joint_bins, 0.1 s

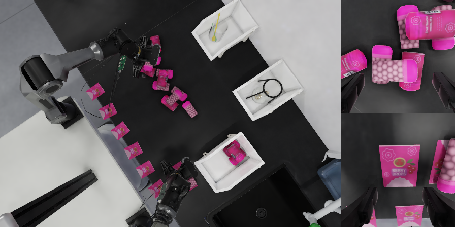R joints 23 96 -51 4 57 23, 227 -190 31, -12 0 -99, -1 -100 0, 60. L joints 0 111 -77 -12 50 55, 412 263 64, 21 -15 -97, -74 -67 -6, 93. Camera 336 -26 935, 4 6 -100, 82 -57 0

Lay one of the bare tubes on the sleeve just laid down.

125 129 116 126 134 125 155 128 130 129 127 125 128 238
